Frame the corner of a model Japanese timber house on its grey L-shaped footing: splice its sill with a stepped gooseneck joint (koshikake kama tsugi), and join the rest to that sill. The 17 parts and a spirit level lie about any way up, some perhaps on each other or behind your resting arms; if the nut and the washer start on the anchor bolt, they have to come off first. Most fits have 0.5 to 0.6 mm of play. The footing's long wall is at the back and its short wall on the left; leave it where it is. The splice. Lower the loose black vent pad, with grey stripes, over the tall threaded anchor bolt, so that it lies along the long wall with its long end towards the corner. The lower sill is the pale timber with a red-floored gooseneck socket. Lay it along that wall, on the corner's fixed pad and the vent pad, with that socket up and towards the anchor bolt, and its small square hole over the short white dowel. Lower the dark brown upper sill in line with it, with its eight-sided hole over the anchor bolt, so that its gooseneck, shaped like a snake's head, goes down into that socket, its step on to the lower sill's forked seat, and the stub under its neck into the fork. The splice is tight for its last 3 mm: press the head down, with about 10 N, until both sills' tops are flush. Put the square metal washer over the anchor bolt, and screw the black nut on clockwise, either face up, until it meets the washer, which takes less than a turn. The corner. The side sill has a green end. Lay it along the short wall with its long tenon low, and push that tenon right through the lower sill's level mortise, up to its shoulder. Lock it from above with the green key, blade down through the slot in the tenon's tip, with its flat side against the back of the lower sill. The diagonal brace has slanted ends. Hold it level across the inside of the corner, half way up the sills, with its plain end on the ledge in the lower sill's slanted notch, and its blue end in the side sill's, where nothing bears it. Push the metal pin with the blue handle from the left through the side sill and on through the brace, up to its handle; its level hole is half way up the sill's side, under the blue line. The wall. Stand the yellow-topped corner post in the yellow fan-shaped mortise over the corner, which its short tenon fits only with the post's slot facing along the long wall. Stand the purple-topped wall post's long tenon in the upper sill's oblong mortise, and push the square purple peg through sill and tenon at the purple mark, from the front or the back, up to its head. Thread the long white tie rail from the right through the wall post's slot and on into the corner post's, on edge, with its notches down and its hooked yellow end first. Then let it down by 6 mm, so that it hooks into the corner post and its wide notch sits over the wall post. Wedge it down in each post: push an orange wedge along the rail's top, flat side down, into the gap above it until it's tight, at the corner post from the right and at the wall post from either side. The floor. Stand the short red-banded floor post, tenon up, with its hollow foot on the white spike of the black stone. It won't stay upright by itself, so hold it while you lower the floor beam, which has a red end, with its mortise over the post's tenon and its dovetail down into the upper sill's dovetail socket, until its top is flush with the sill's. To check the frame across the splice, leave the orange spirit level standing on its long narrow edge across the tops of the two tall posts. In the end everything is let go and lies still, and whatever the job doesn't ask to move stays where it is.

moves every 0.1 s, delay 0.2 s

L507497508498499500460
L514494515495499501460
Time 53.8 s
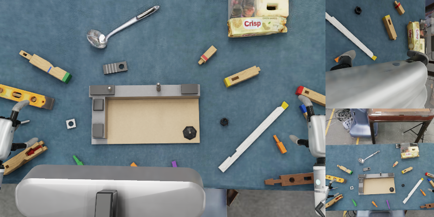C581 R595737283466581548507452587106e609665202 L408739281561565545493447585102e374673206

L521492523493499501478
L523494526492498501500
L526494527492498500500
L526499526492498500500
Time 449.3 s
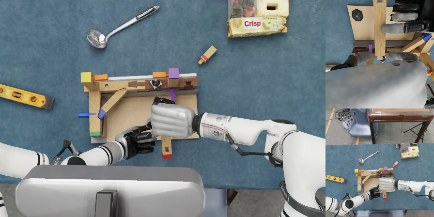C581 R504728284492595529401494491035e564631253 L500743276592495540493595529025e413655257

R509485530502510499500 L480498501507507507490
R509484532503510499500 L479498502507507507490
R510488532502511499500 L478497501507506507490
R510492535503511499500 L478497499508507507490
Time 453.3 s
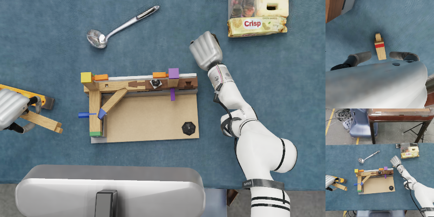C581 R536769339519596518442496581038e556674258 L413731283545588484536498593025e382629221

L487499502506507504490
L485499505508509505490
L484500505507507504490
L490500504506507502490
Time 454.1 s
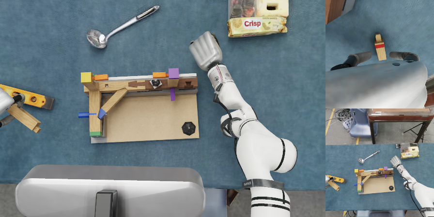C581 R536769339519597518442496581038e556674258 L401730288530595495558486580025e379636221

L497500504504504500490
L497501505504504500490
L498501504503504500490
hold
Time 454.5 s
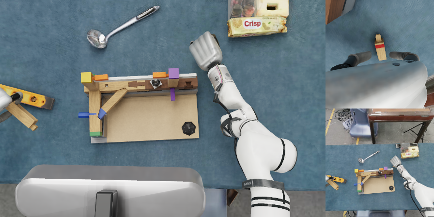C581 R536769339519597518442496581038e556674258 L400729290528596499563482576025e378639222

hold
hold
hold
R500509501
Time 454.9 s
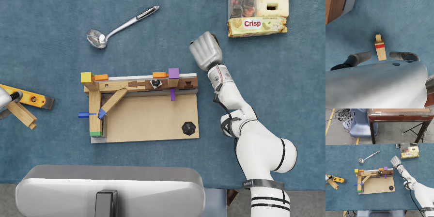C581 R536769339519597518442496581038e556675257 L399730291528596500565481574025e378641223

R500516501
R499519499
R500516500
R500513500
R500511499
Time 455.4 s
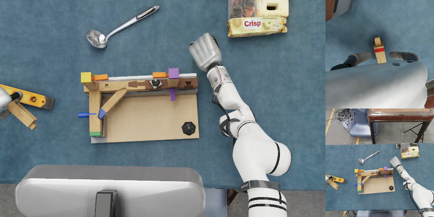C581 R536774340518597518442496581038e555680256 L399730291529596500565481574025e378641223

R500509499
R500509500
R500509500
R500507499500500500486
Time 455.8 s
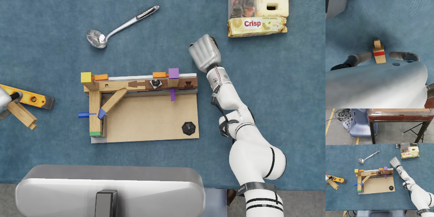C581 R537778340518597518442495581038e554685254 L399730291529596500565481574025e378641223

R500505499500500500486
R500504499499499499486
R500504500499499499494
R500503500500500499478
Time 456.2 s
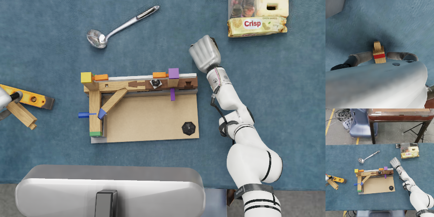C581 R537780340518597518442495582027e553688252 L399730291529596500565481574025e378641223

R499502499500500499481
R498502498500500500483
R498502498500500500483
R499502498499500501483
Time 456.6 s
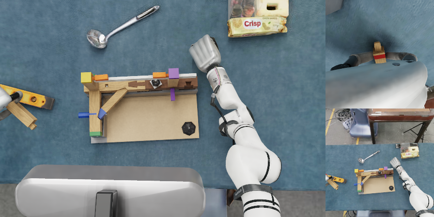C581 R537780341519596519442496581022e553689252 L399730291529596500565481574025e378641223

R499502498
R500502499
hold
R500502499
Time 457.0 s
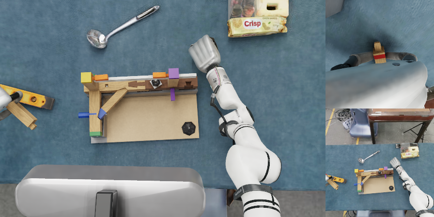C581 R537780341518597518442495581022e553689251 L399730291529596500565481574025e378641223

R501501498
R501501498
R501502498
R501502499
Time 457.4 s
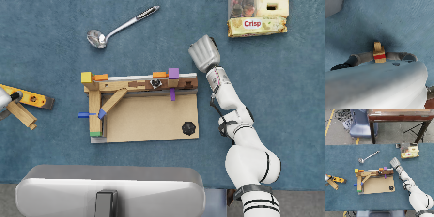C581 R536780341518597519442495581022e553689251 L399730291529596500565481574025e378641223

R501501499
hold
R501495499
R501488499
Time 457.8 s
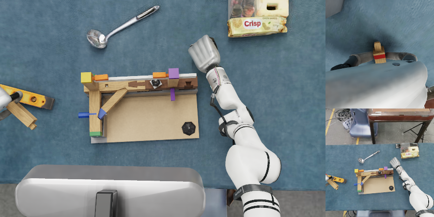C581 R536780341518597518442495581022e553688252 L399730291529596500565481574025e378641223

R504478496
R507469496502500501490
R513476487502499501490
R517488477502498501490
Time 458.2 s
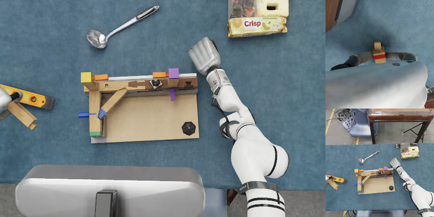C581 R537775337519597517441498581022e556681255 L399730290529596500565481574025e378641223

R518496475501498501490
R518496477501498500490
R517496480502498500490
R516497482
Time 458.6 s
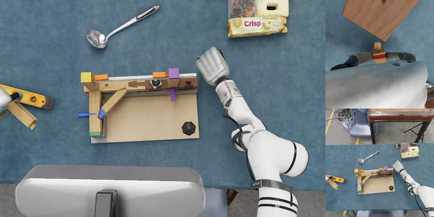C581 R543774326518597518438497578022e563674256 L399730290529596500565481574025e378641223

R513497487502499500490
R511496491
R508495497
R507495498502499500490
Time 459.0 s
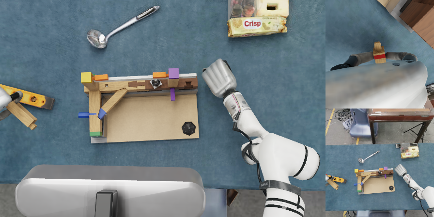C581 R547775318517597518436496577022e567674255 L399730290529596500565481574025e378641223

R507495498
R508496497
R507495499
R507495499
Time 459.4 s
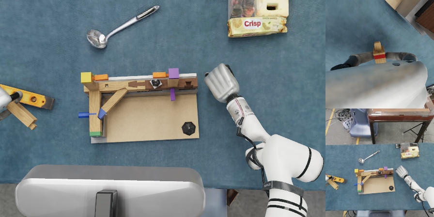C581 R548775316516597519435496576022e569674254 L399730290529596500565481574025e378641223

R507495498501499500490
R506495500
R506495503
R505495503
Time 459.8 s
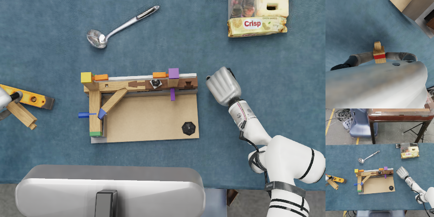C581 R549775314516597519435496576022e570674254 L399730290529596500565481574025e378641223

R504494504
R504494504
R504494505
R503495505
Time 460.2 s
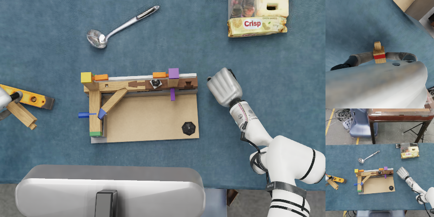C581 R550775313516597518435496576022e571674253 L399730290529596500565481574025e378641223

R503495505
R503495505
R503496504
R502497503
R501498502
hold
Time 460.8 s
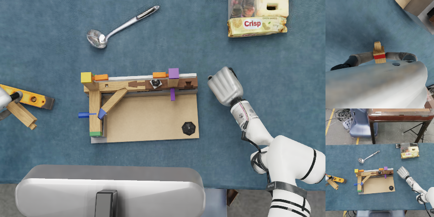C581 R551774314516597520435496576022e571674253 L399730290529596500565481574025e378641223

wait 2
R500502500
R500505500
R499508498
R496512495
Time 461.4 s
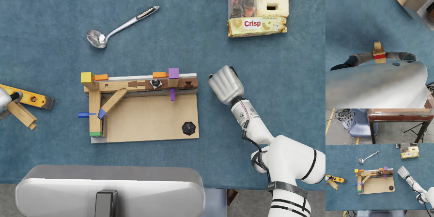C581 R552773316517596521435495576022e571674253 L399730290529596500565481574025e378641223

R496513495
R496510496
R497510496
R497511496
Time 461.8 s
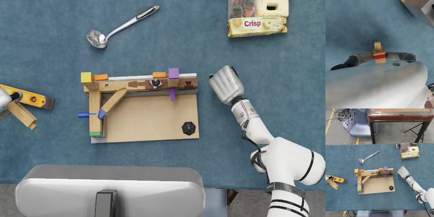C581 R552776315517596521435495576022e571677253 L399730290529596500565481574025e378641223

R496511495
R496509495
R496508495
R496507495
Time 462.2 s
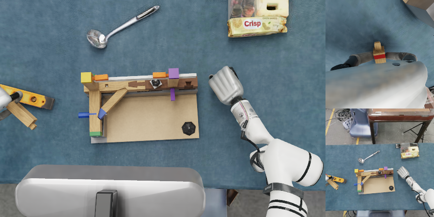C581 R552778316517596521435495576022e570679252 L399730290529596500565481574025e378641223

R496506495
R496505496
R496505495
R496505495
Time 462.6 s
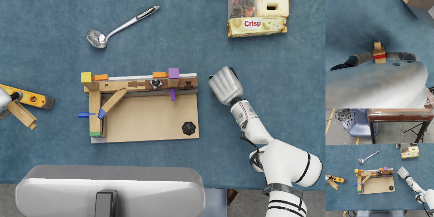C581 R552779316517596521435495576022e570679252 L399730290529596500565481574025e378641223

R496505495
R498503497
R499502498
hold
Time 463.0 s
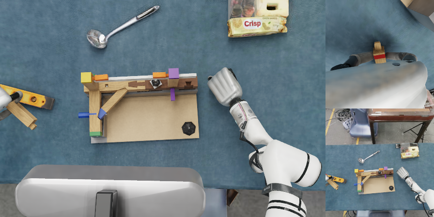C581 R551779315516597520435495576022e570680252 L399730290529596500565481574025e378641223

hold
R500500500500500501514
R500500500500500501505
hold
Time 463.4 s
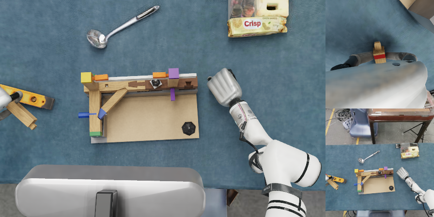C581 R551780314516597520435495576022e570680251 L399730290529596500565481574025e378641223

hold
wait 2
R499499500500500500515
R499498500500500500515
R500492499500500500509
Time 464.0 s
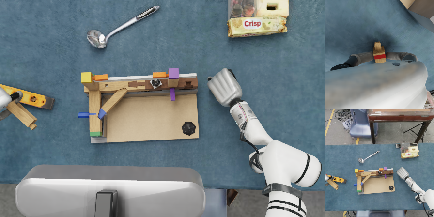C581 R551780314516597520435495576024e570680251 L399730290529596500565481574025e378641223

R501486501
R503470502
R502459501
R502469503
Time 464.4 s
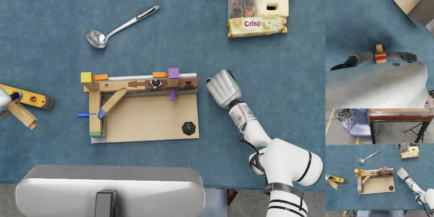C581 R550777312516597519434496575030e570677252 L399730290529596500565481574025e378641223

R502487504
R503496503
R503496503
R503496503
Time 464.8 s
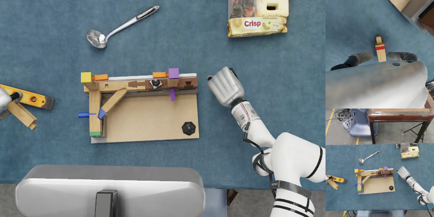C581 R550769312515597519434495575030e572669254 L399730290529596500565481574025e378641223

R503496503
R502497503
R501499502
hold
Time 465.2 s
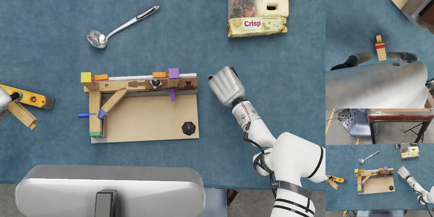C581 R550768313516597520435495576030e572668254 L399730290529596500565481574025e378641223

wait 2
R502501503503498495511
R504501505506495491511
R499503501503496495508
R498505499503495495505
R500505501505493492500
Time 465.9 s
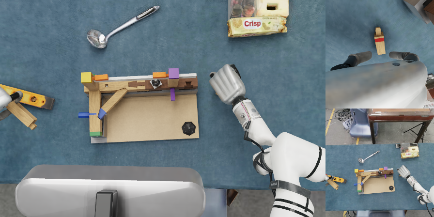C581 R552767315522594526432496573037e571669254 L399730290529596500565481574025e378641223

R499506500503495494500
R499505499502496496500
R499505500503496495500
R498505499503496495500
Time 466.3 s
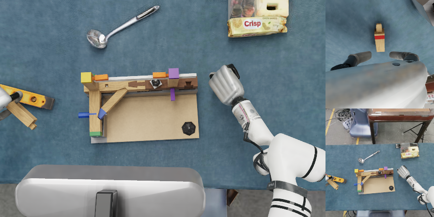C581 R553768317529590533427498568038e570672254 L399730290529596500565481574025e378641223

R498505498502497497500
R499504498
R498504497500498499500
R496504497
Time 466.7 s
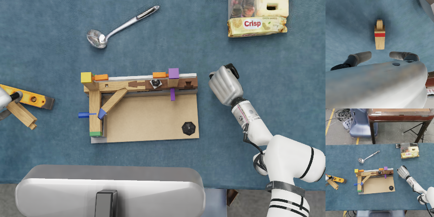C581 R554768318532587538425499566038e570673254 L399730290529596500565481574025e378641223

R496504497
R496504497
R496504496
R498503497
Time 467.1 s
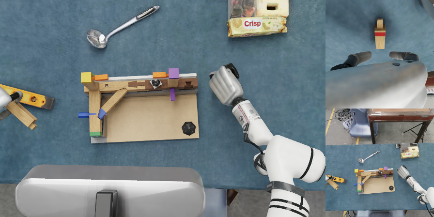C581 R554769318532587538424500565038e570674254 L399730290529596500565481574025e378641223

R499501498
hold
hold
hold
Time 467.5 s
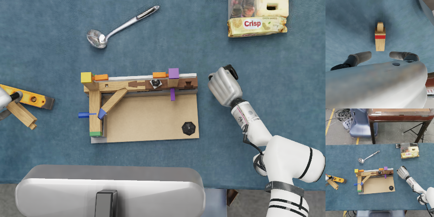C581 R553769317532587538424500565038e569675254 L399730290529596500565481574025e378641223

hold
R500509501
R501516503
R502518502
R502514502
R502512501
R502510501
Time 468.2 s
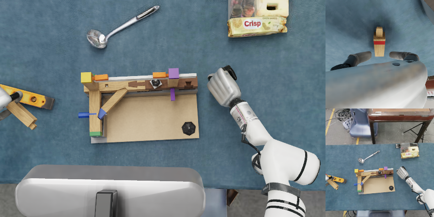C581 R553774318532587538424500565038e569679252 L399730290529596500565481574025e378641223

R502509501
R501508501
R501507501
R502505501500501500486
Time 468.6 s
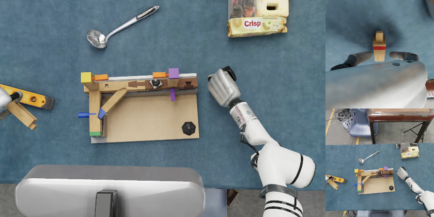C581 R554778318532587538424500565038e568683250 L399730290529596500565481574025e378641223

R502504501500501500486
R502503501499501500486
R501502501500500500493
R501501502500500500478
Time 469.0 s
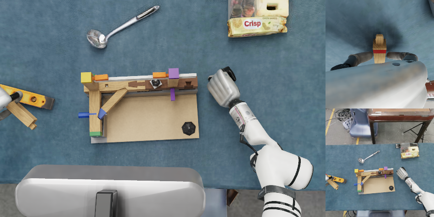C581 R554780318532587538424500565025e568686249 L399730290529596500565481574025e378641223

R501501501500500500481
R501500500500500500483
R500500500500500500483
R500500500500500500483
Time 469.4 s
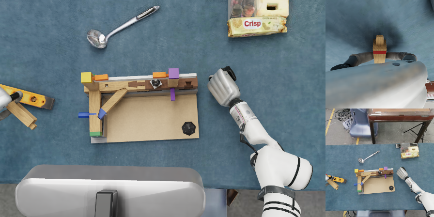C581 R554780319532587538424500565022e568685250 L399730290529596500565481574025e378641223

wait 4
R500492500
R500484500
R502473501500502502490
R502467502499503504490
R496475496496505509490
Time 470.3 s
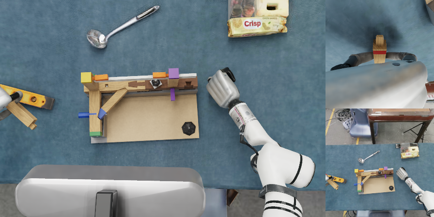C581 R553776317531588536424500565022e569681251 L399730290529596500565481574025e378641223

R492484492495507514490
R490492488493508516490
R490493488493508516490
R490495488493508516490
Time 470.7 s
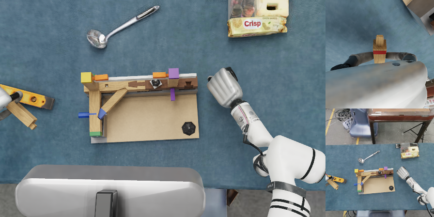C581 R550771313517595526430493571022e571673253 L399730290529596500565481574025e378641223

R490496488493508517490
R491496488493508516490
R491495488493508516490
R490495488493508516490
